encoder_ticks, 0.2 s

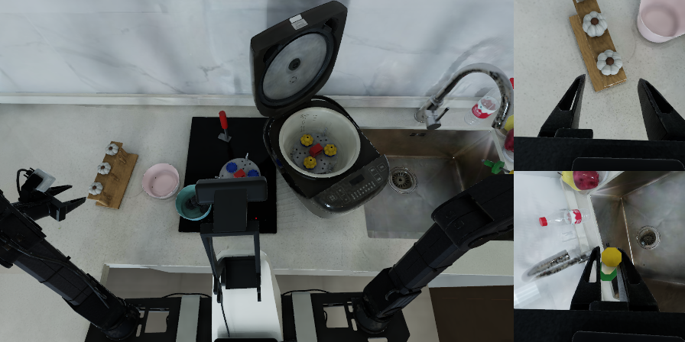R joints -77 99 -75 13 39 68, 239 -701 470, 54 -47 -70, -66 29 -70, 17. L joints 55 96 -57 34 -60 82, 287 461 366, 59 -39 -70, -55 -84 0, 55. Camera 20 -43 1116, 39 0 -92, -3 -100 -1
1173,3178,1195,2202,2492,2823,17,2674,3141,1401,2429,1362,2979,55

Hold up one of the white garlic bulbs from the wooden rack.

1207,3228,1185,2190,2507,2817,0,2674,3141,1401,2429,1362,2979,55
